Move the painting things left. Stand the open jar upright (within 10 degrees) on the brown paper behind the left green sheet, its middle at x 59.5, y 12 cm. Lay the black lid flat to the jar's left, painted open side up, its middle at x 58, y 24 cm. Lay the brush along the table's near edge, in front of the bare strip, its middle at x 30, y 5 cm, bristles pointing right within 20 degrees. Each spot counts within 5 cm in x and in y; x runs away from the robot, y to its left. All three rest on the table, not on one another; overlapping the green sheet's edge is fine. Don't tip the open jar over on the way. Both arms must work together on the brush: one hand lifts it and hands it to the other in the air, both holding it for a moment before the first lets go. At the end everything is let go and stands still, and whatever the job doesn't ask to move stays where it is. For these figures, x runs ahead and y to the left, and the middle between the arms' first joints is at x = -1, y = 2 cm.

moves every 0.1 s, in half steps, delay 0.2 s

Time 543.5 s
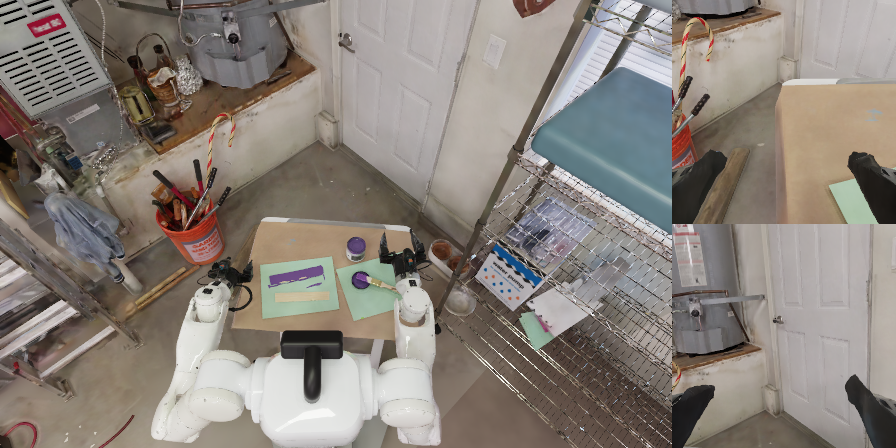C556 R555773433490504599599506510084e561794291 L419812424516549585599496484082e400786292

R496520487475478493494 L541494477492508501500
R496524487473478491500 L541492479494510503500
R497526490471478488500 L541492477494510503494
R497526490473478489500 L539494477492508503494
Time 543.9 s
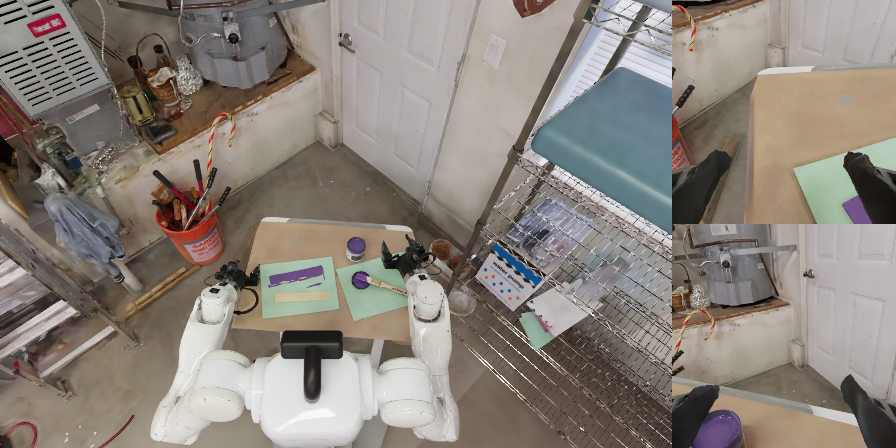C556 R553780430474526593596505526078e572790294 L428811420520554582598496478078e400785291

R493526489473476487495 L541492477494508501494e483490504
R494530487473476487495e571444533 L543490479494508501500e479486507
R495528489474478485494e570436535 L541494477493510505500
R496534487472478482500 L543492479494510503500
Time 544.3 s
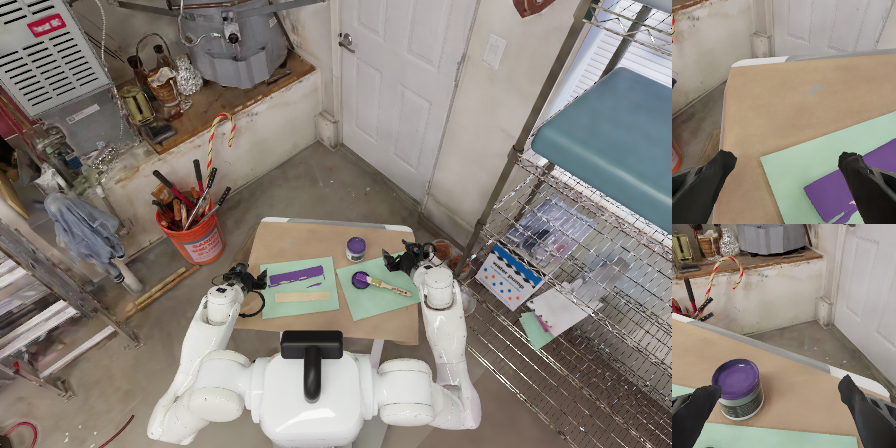C556 R551786427462547580591504541074e584782300 L435810415524559577596497473070e398785291

R494532487474478483500 L541492479494508503494
R496532487476478483500 L541490479494508503495e484490514
R496532487476478481495e539428547 L543490477494510501494e478484517
R496532487476478479495e532428552 L539492477493510505500
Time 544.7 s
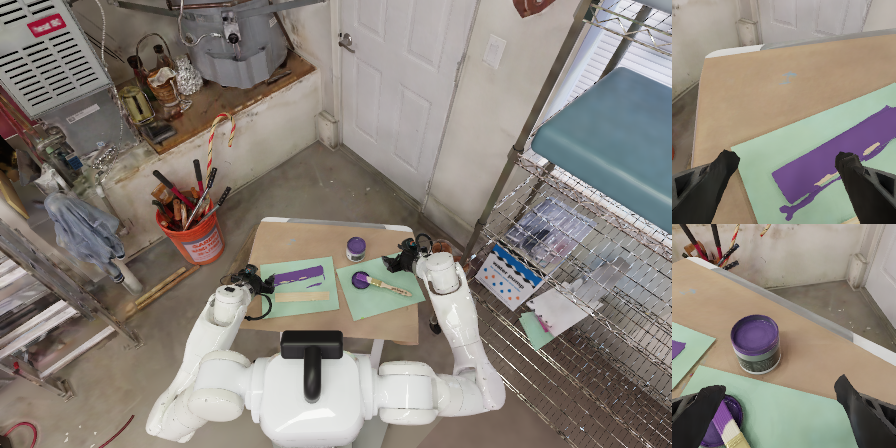C556 R550792424456565562583503555070e596769309 L443809410526564572595498468066e397784293

R496534485477476477494 L541494477494508503495
R498534488477478477500 L545490479496508501500e493496521
R498530488479478477500 L543490479494510503500e478484530
R498530488479478475500 L541492479493510505500
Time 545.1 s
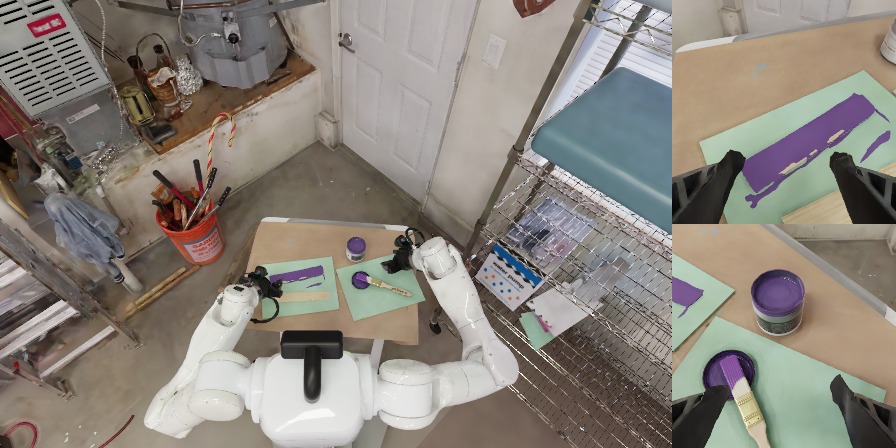C556 R548799421458581542573502569064e601757319 L452807405529568567593498462059e396783296

R496532487481478475495 L541492479495510505495
R494530487481478475495 L541492477493510505495e475476539
R496530487483478474494 L539492477493508505494e479476542
R493530489485478472500 L539492479495510505500
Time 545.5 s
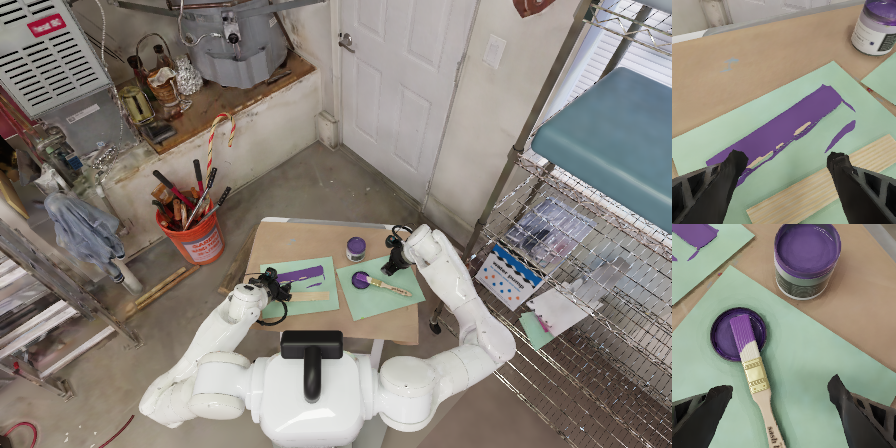C556 R547805417468592522561502579060e599749330 L460806401531573562590498457055e392780303

R497518494490488485500 L526494487498508502500
R497516494492488487500e488472529 L522494489498504502500
R501518492492486483500e486468531 L524496485496504503500e492488529
R495518491492486481500 L528494485498506502500e492486531
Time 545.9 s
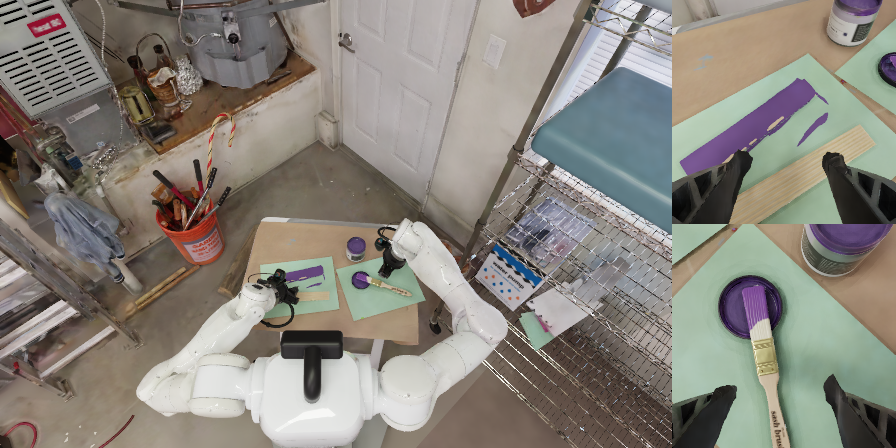C556 R546810415481598510551501586056e595745339 L466805397532576557588499453051e390777309

R500510496495492489500 L513496494
R498508498497494492495 L511498493498504502494
R500510498497494490495 L511498493498504502494e491482525
R495510495495492491500 L515496494e486476529
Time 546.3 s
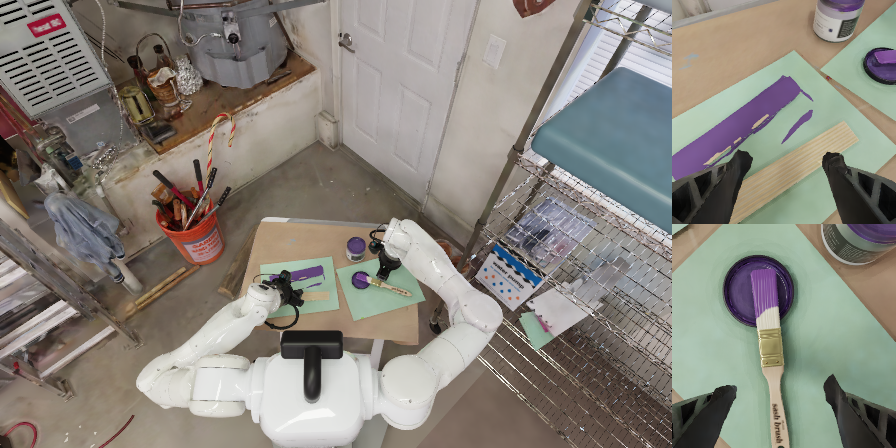C556 R546813414490599505544500590055e593740344 L470804395532577555587499450050e389776314

R500510496495492491500e488474519 L511498493500502504500
R500510498497492490500e488472519 L515498492498504504500
R502510496498494488500 L517496492e493482525
R500506498497496494500 L509498495e487478521
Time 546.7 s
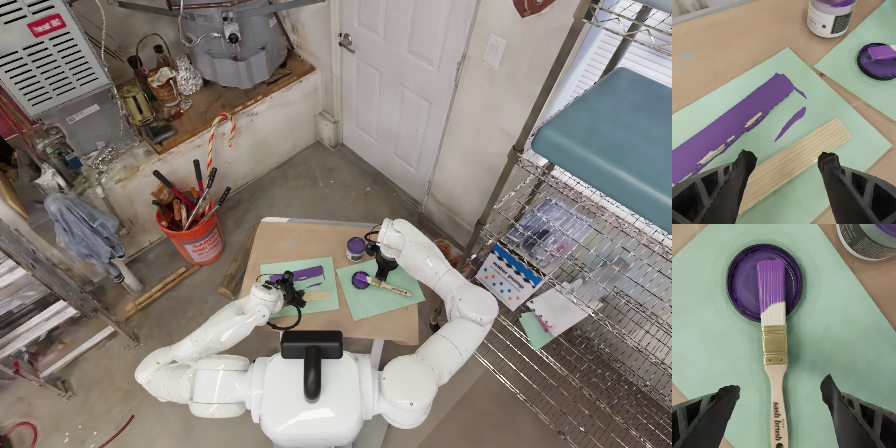C556 R546815413496600501539500592052e590738347 L472804394532578554586500449045e388773318

hold
hold
hold
hold
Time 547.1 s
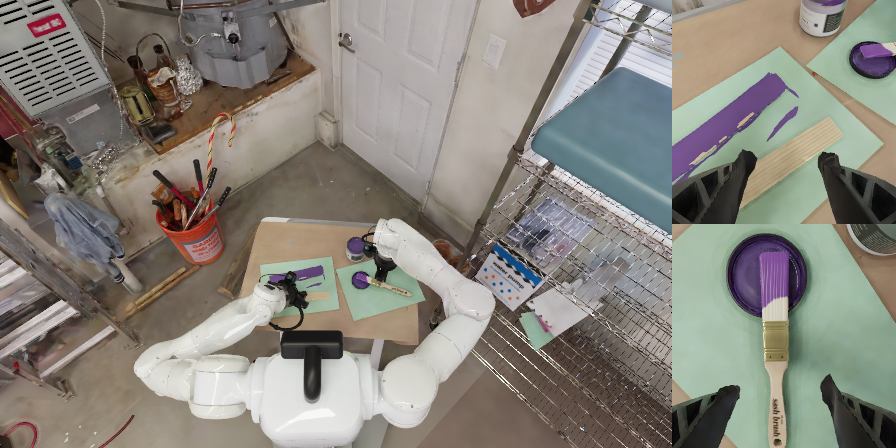C556 R546816413500600500537500593052e589736349 L474804393532579553585500448045e387771320

R492516499
R486534498
R485546494
R488542497
R490534497500500500500
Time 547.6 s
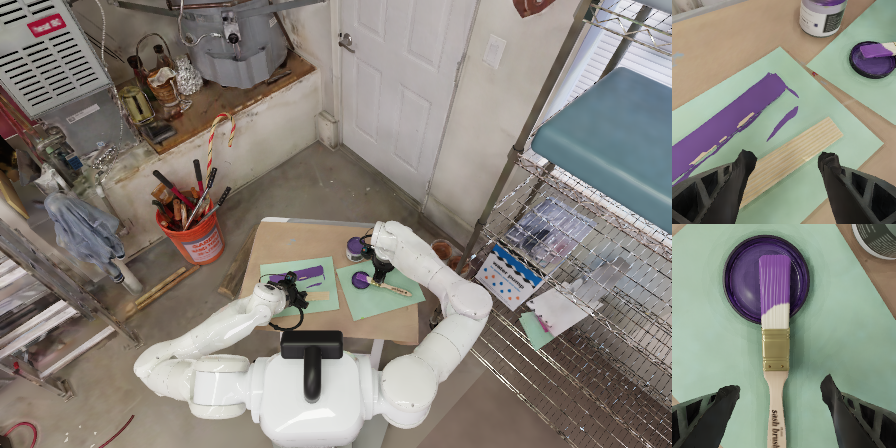C556 R544820413501600500536500593052e588738349 L474804393532579553585500448045e387771320

R494518497
R496516498
R498518500
R498520498e498500502
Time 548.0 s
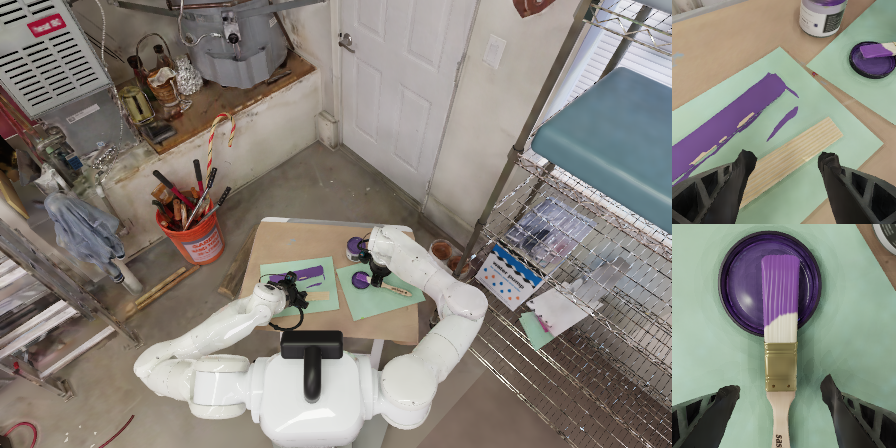C556 R543826413501600501536499593052e586742350 L474804393532579553585500448045e387771320

R498516498e498498502
R500514500
R498516500
R499518496
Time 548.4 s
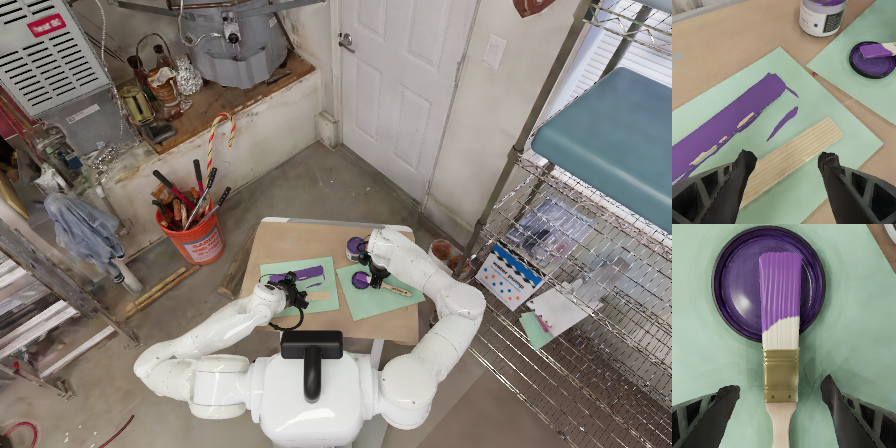C556 R543829413501600501536499593052e585742350 L474804393532579553585500448045e387771320

R499510496500500502460
R498504498500500502460
R500500500500500502463
R502500498500500500478
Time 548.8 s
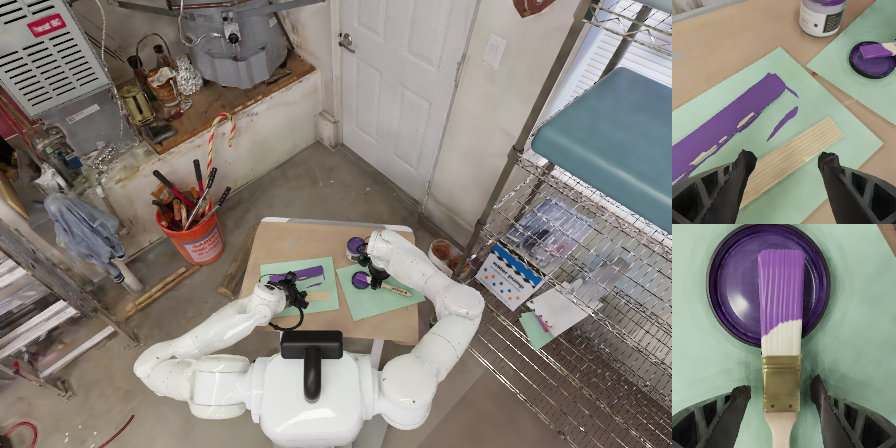C556 R542832413500600501536499593030e585743350 L474804393532579553585500448045e387771320

R502502498498500500478
R500502498498500500478
hold
hold
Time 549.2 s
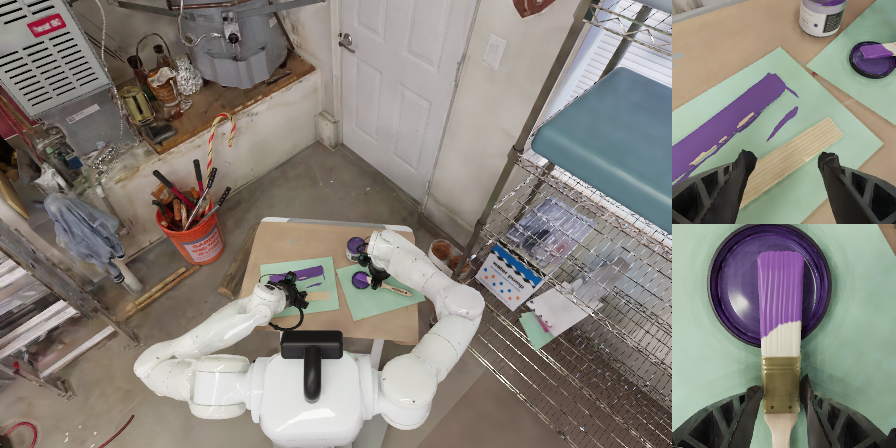C556 R542832413500600500535500594023e585743350 L474804393532579553585500448045e387771320

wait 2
R500476500
R500452500
R501432506 Le486474516
R503428504 Le481466520
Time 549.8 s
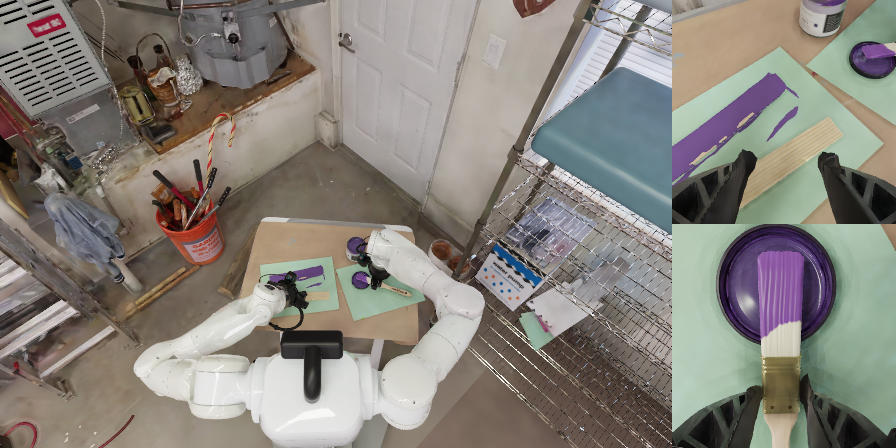C556 R542829412500600499535501594023e585742350 L474804393532579553585500448045e387771321

R501428504502504500490
R500428504502510500490
R492456503502522500490
R492480503502534496490e459352525 Le483466520
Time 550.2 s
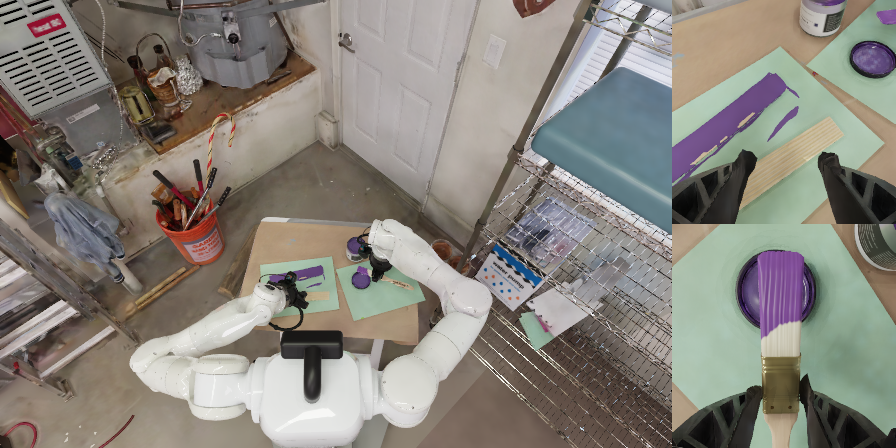C556 R541815412499600499537501593023e587733351 L474804393532579553585500448045e385767323

R494496497501546494490e440360527 Le481460522
R500496500501556492490e437380522
R502496502501562492490e437402518
R502498502501564490490e444426515
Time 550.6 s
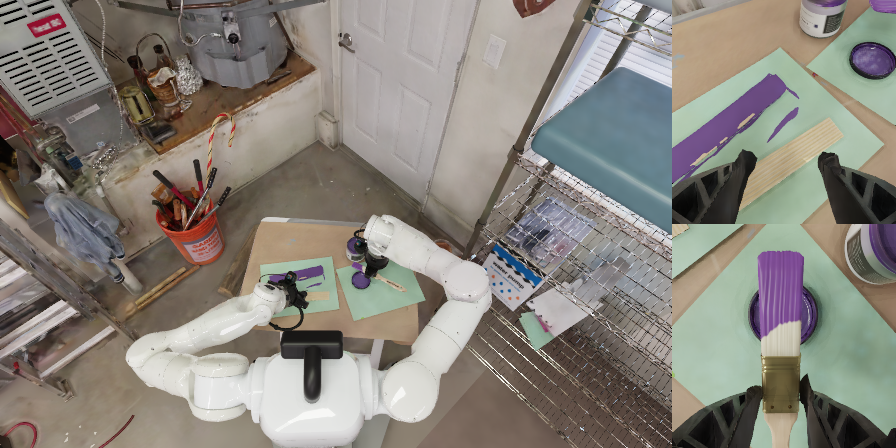C556 R536812412496600499550502587023e582716354 L474804393532579553585501448045e383764325

R500498502501562492490e454450512 Le490474515
R492498499501558494490e458462511 Le490472515
R488500499499554496490e456466511
R484500498499546496490
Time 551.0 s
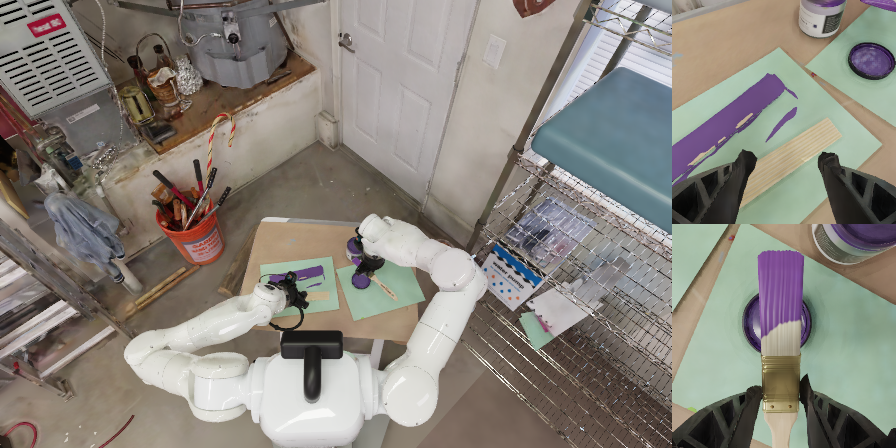C556 R533812412498600500576501565023e574705356 L474804393532579553585500448045e383762326

R485500504502540496490
R481500504502538498490
R482500500500536500490 Le495482509
R482500502500536500490 Le495482511
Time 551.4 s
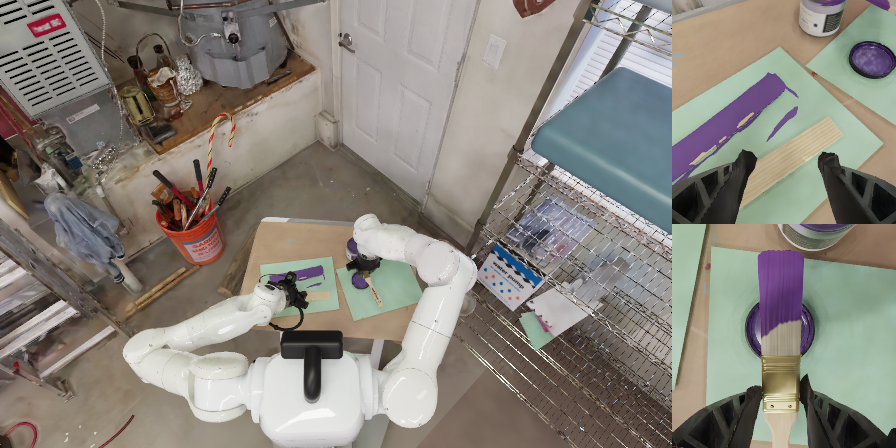C556 R530812411500600500594500535023e566700358 L474804393532579553585500448045e382761326

R484500502502538498490e473488505 L518500498
R480500502502536498490 L539502493
R480500500500536500490 L554502489
R470502498499538506490e597644498 L556504491
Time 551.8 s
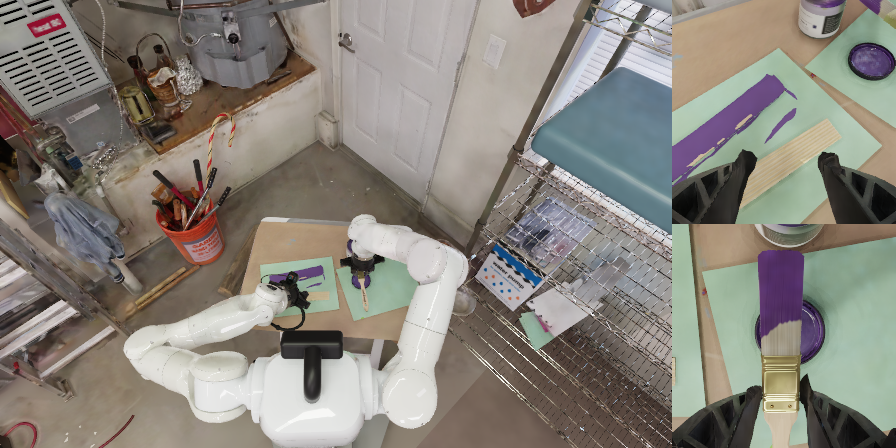C556 R526813411501600500600499508023e563700359 L476804392532579553586501448045e384761329

R462500497499542508490e561628495 L560504491
R460498499501540508490 L558504489e545516542
R476498499501522506490 L533502492e522498531
R488500499500518502490 L529502495
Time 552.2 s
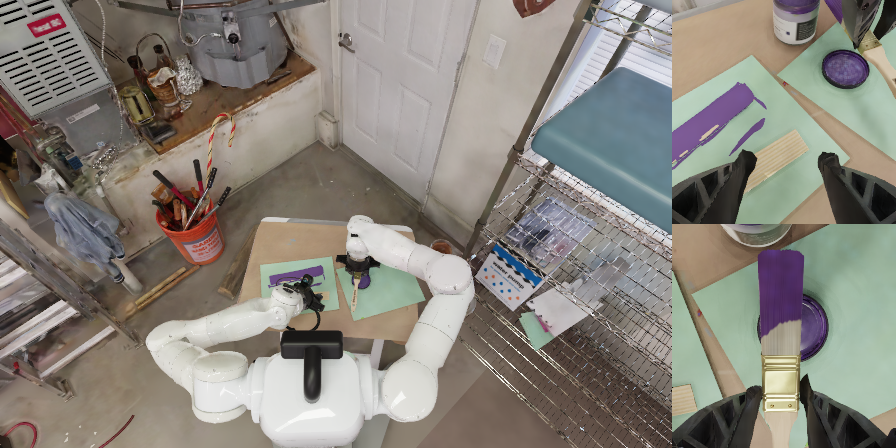C556 R522813411502600500598498480023e575720359 L488804390532578553586500448045e393768335

R488500501500524500490e500534500 L533504496
R484500500500524502490 L537504493
R488500501500512502490 L519504496
R490500501500510502490 L514504498e509488521
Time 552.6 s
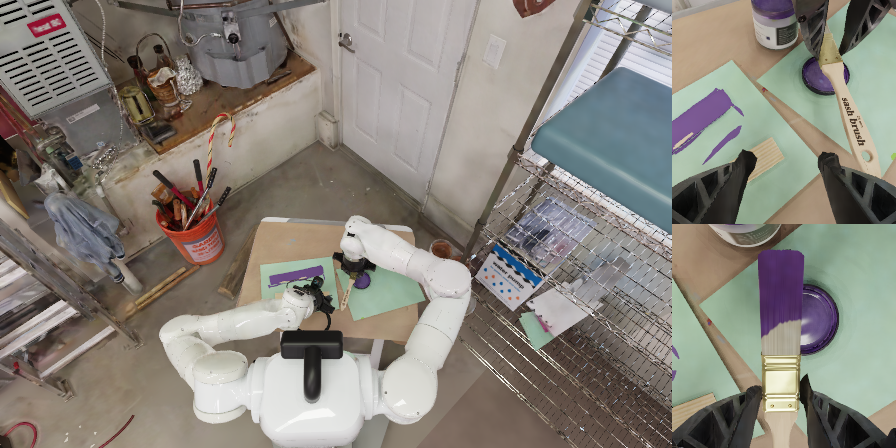C556 R519813410501600500593499464023e575727359 L495804389532578553585500448045e399770340

R492500501500514502490e502528498 L516504498e509486525
R492500499500512502490e502532496 L516502498
R490500501500510502490 L512502498
R494498501502510500490 L512502499498500502500
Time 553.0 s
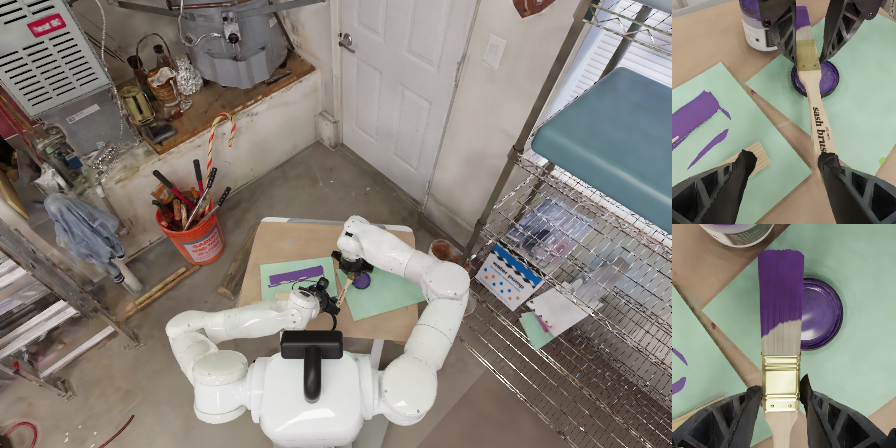C556 R517814410501600500590499456023e575730360 L499805388533578553585500448045e402770343

R494498501502510500490 L512504499
R494500501500510502490e500522498 L512502501
R496500501500506502490e500524498 L506502499e502482518
R496500501 L502502500e496480516
